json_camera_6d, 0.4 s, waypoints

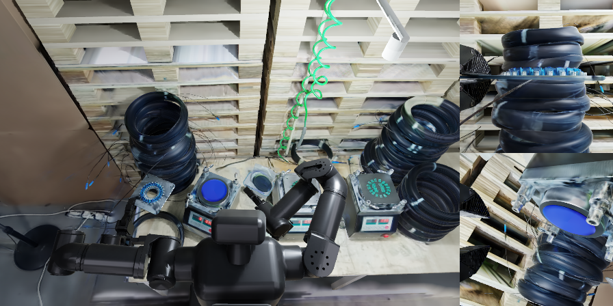R 86 177 1257, -48 -50 72, -50 -51 -70, 35. L -459 228 1293, 7 -82 57, 0 57 82, 4. Camera 1518, 0 -57 -82
{"right": {"position": [0.086, 0.177, 1.257], "rotation": [-0.718, 0.696, 0.005, -0.500, -0.511, -0.699], "gripper": 0.035}, "left": {"position": [-0.459, 0.228, 1.293], "rotation": [0.997, 0.058, -0.041, 0.001, 0.573, 0.819], "gripper": 0.004}}

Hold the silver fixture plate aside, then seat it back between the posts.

{"right": {"position": [0.093, 0.180, 1.252], "rotation": [-0.721, 0.693, -0.001, -0.498, -0.519, -0.695], "gripper": 0.036}, "left": {"position": [-0.459, 0.228, 1.293], "rotation": [0.997, 0.057, -0.042, 0.001, 0.573, 0.820], "gripper": 0.000}}
